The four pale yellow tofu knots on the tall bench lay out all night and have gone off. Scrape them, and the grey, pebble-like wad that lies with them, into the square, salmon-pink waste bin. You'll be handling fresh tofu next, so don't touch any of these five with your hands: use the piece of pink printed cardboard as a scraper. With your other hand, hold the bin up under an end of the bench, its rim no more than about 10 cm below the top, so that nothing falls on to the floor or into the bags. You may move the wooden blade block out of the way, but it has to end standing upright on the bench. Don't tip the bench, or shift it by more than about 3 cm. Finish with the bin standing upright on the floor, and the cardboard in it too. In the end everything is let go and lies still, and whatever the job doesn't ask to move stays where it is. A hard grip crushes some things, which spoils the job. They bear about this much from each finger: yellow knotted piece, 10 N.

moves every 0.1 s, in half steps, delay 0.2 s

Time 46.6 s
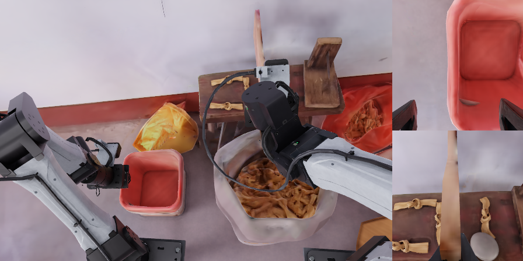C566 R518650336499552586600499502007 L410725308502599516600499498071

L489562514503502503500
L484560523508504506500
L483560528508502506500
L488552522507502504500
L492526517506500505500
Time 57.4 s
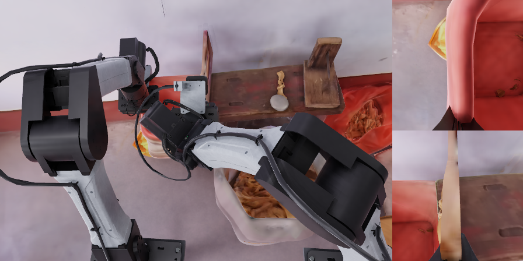C566 R481665339511555583599493492007 L439689348486598514599513504002

R545404489510490512493
R570420496510492507493
R580444504508492506493
R584456509507492504493
R576452509510490507493
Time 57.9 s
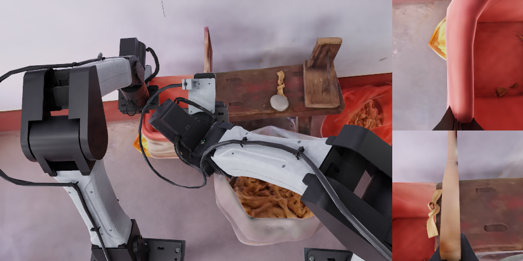C566 R491657334505556583600496497007 L439689348486598514599513504002

R569446509513488509493
R568444511514488511493
R568444511513488509493
R568446511513488509493
R567450510514488506493
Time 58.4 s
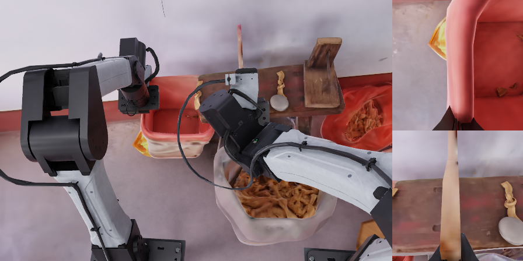C566 R510655334504558582600496498007 L439689348486598514599513504002

R569454509514488506493
R548458509514488506493
R541458511514490506493
R538460510514490506493
R546464509514492504493
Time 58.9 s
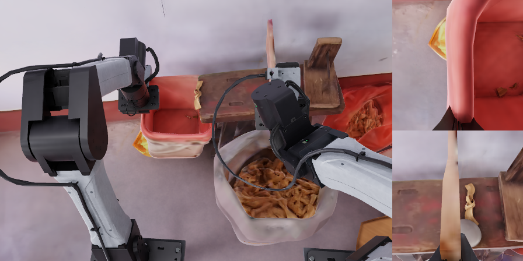C566 R527654334502558581600497499007 L439689348486598514599513504002

R551464510516494504493
R545468510516494504493
R541472511516494504493
R526482511516496504493
R510492514516496504493
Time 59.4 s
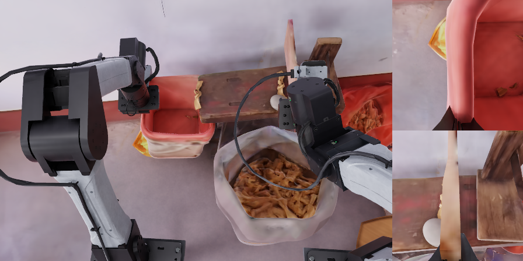C566 R539656334504560580600498497007 L439689348486598514599513504002

R496498514516496504493
R494506516515500502493
R494496516515500502493
R495492518516500504493
R495486520518502503493
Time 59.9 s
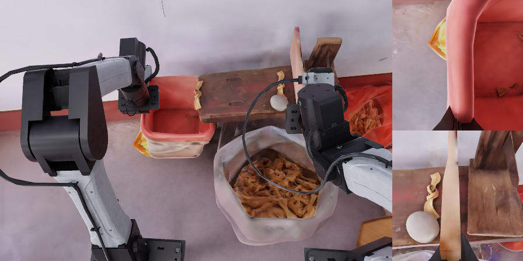C566 R541662333503561579600498497007 L439689348486598514599513504002

R497486518516502504493
R496488516513502502493
R500492513511502503493
R499496511511502501493
R498500509509502502493
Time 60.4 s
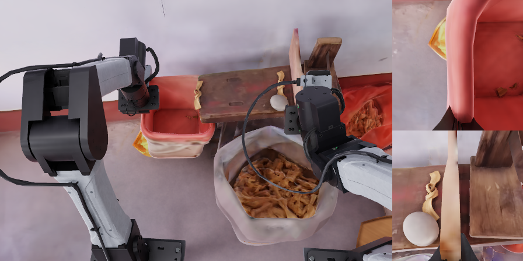C566 R540664335503559581600499497007 L439689348486598514599513504002

R498504507506502500493
R502508506
R501506502
R502504499
R501504498
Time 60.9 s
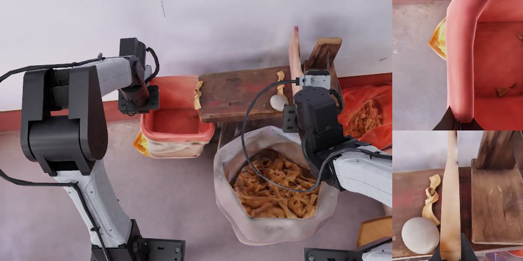C566 R540665336504557582600500496007 L439689348486598514599513504002

R501502498
R503502495
R503502495
R501502496
hold
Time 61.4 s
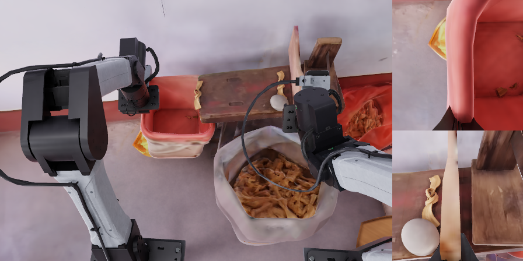C566 R540665336504557582600500496007 L439689348486598514599513504002

hold
hold
hold
hold
R492500500500506500493
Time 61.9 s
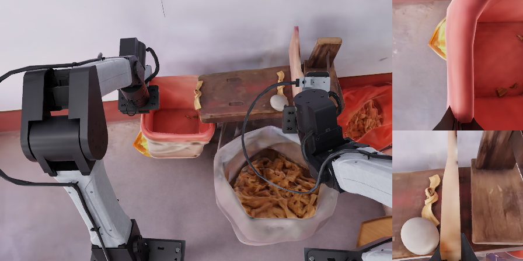C566 R540665336504556583600500495007 L439689348486598514599513504002

R484500501500512500493
R476500503498516501493
R473500506499518502493
R469500507497518505493
R460500507498516507493
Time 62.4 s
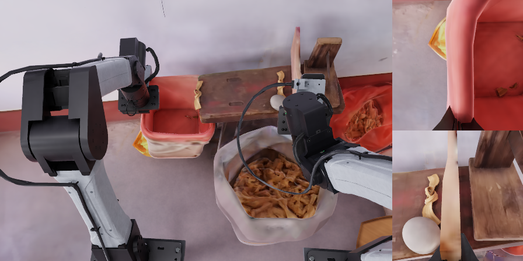C566 R539665335513556582599496488007 L439689348486598514599513504002

R449500511499512511493
R439500512500506513493
R427500515499500517493
R415500516500494521494
R408500519498492521494
